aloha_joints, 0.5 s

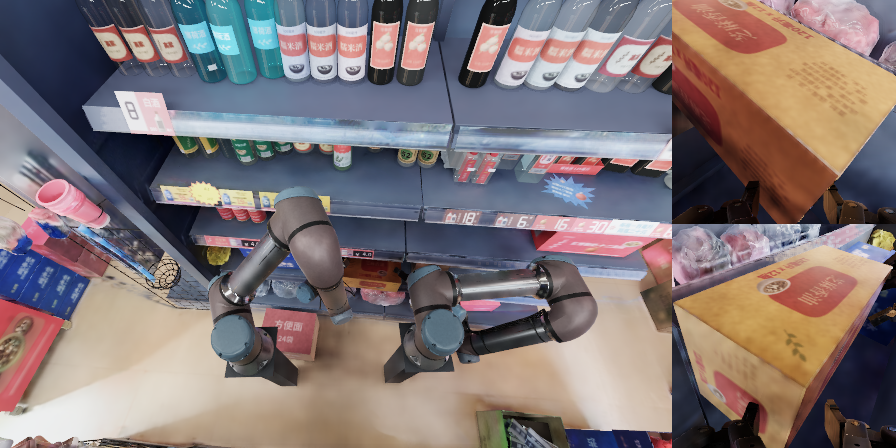R joints 3 -2 129 20 39 -271, 343 -280 -492, 76 55 -34, -5 57 82, 55. L joints 20 -47 132 -45 62 106, 396 -26 -490, 68 -48 -56, -3 74 -67, 54. Camera -196 -11 729, 55 1 -83, -2 -100 -2
[0.356, -0.819, 2.300, -0.784, 1.089, 1.843, 0.62, 0.053, -0.034, 2.248, 0.341, 0.673, -4.736, 0.63]

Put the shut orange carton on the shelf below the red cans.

[0.426, -0.794, 2.237, -0.800, 1.086, 1.873, 0.61, 0.283, -0.072, 2.169, 0.323, 0.440, -4.525, 0.61]
